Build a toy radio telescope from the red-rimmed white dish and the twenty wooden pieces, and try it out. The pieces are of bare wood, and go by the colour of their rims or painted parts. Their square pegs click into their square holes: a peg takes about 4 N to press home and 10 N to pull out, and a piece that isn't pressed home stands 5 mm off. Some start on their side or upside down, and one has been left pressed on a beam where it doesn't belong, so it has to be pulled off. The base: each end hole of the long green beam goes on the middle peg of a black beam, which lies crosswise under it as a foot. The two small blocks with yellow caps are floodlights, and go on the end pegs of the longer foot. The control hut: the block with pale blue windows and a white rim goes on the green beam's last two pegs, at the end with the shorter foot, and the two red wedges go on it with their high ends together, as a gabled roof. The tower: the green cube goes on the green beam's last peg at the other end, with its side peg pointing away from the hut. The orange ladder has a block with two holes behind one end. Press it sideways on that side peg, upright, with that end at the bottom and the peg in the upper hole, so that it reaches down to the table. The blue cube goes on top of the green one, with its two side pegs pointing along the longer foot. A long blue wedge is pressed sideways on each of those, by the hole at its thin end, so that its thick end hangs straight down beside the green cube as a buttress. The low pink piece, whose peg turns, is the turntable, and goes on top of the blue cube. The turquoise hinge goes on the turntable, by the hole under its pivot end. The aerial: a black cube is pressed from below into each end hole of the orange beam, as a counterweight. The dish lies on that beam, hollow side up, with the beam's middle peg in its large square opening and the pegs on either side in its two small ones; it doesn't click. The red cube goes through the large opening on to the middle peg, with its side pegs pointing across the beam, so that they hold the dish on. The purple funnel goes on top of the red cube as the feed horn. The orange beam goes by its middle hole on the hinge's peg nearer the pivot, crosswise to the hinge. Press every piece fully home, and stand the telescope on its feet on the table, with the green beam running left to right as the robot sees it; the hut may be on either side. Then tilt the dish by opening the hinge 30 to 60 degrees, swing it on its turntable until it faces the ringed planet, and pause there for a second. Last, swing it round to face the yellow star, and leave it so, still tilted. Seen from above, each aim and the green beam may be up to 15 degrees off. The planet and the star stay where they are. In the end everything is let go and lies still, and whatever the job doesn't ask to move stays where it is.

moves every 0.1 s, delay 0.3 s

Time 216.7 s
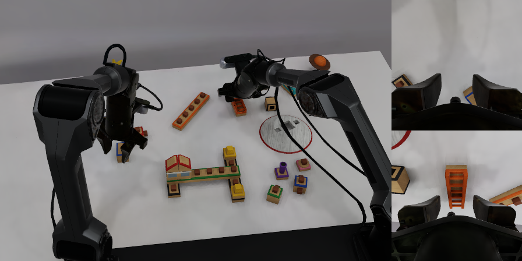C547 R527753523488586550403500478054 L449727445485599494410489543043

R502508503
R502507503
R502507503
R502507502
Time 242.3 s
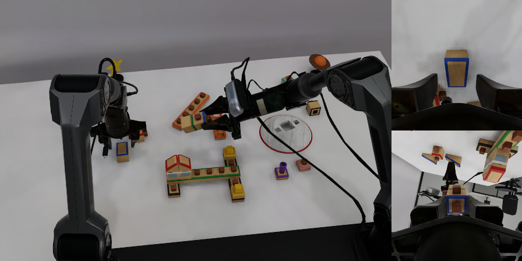C547 R500723470407537497511521403031 L447754476499598518401501486053

L499513500
L499513500
L499512500
L499509500
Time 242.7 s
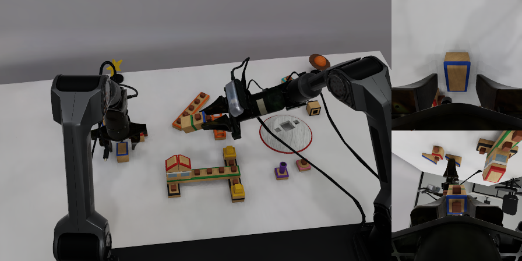C547 R500723470407537497511521403031 L447756476499598518401502485053

L499506500
L499504500
L499504500
L499504500
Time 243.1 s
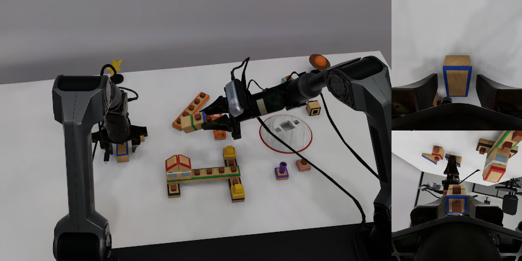C547 R500723470407537497511521403031 L447758476499598518401502485053

L499504500
L499503500
hold
hold
hold
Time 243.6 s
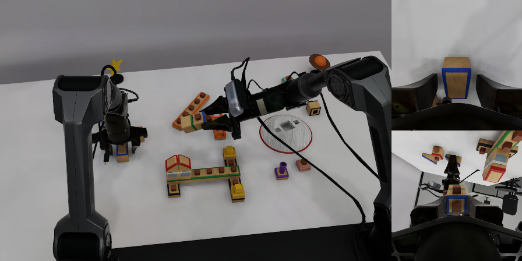C547 R500723470407537497511521403031 L446759475499599517401501486053

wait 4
L500500500500500500460
L500500500500500500460
L500500500500500500460
L500500500500500500470
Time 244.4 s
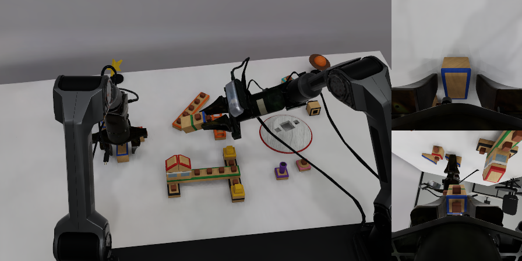C547 R500723470407537497511521403031 L446759476499599517401501486041

L500500500500500500471
L500500500500500500471
L500485500
L500470500
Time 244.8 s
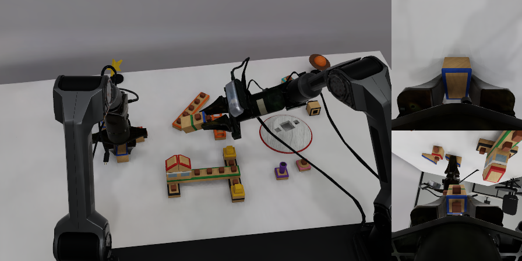C547 R500723470407537497511521403031 L446759476499599517401501486031

L506455498502507500490
L512446496503513500490
L520452492504519500490
L525461489504523500490
L526470486504525500490
L526473485504525500490
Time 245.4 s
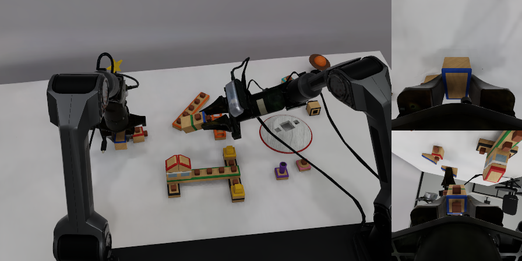C547 R500723470407537497511521403031 L448743478500597523400501496031

L526475486504525499490
L526475488505525499490
L526477488505525499490
L526478488505525499490
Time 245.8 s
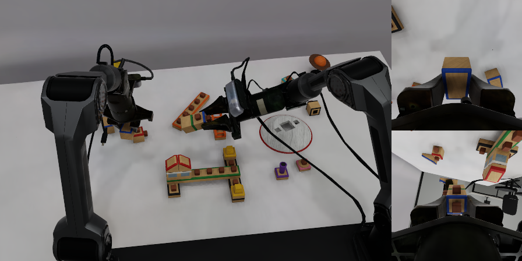C547 R500723470407537497511521403031 L455733475507596529402501522031

L527479487505525499490
L527480486505525500490
L527480486505526500490
L527480486505526499490
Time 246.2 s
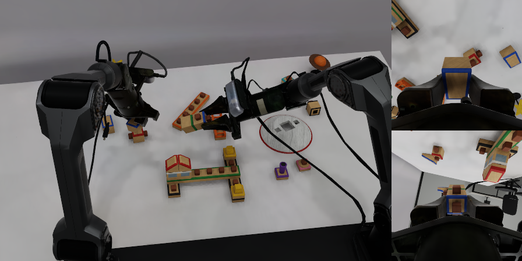C547 R500723470407537497511521403031 L462726474516593533412499547031

L527481486505526499490
L528481486505526499490
L528481486505526499490
L528481487505526499490
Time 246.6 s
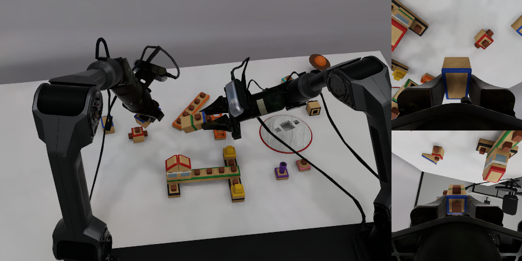C547 R500723470407537497511521403031 L469719472525590535427494568031

L528480488506526498490
L528480489507526498490
L528482489507526498490
L529483488507526498490
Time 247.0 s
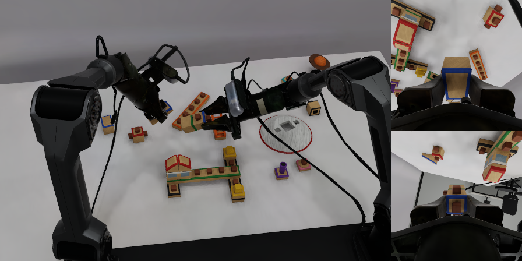C547 R500723470407537497511521403031 L476715470534588532448489585031

L529486488506526498490
L529488488506525498490
L522492490504518498490
L517502492501512499490
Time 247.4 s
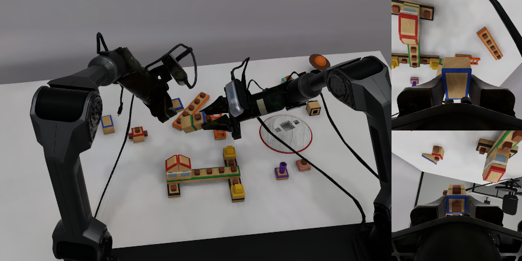C547 R500723470407537497511521403031 L483710469543585530472481594031

L513508495499507499490
L512510496499505499490
L511509497499504498490
L511508497499503498490
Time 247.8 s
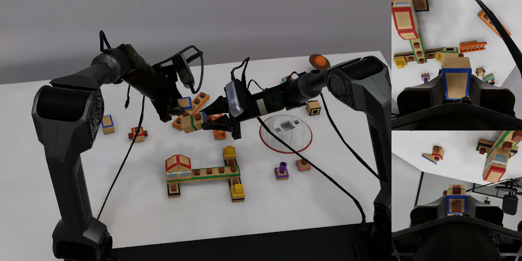C547 R500723470407537497511521403031 L487710468547584527486477596031

L510508498499503498490
L510509498
L509508498
L508505497
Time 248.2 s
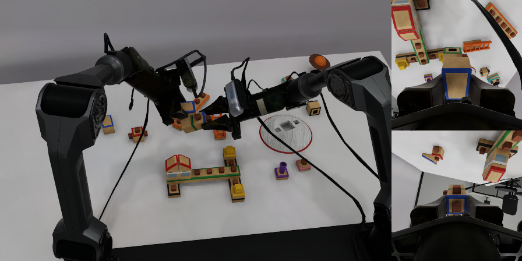C547 R500723470407537497511521403031 L489712468548584525488478597031

L506503497
L505502496
L505502496
L505501496
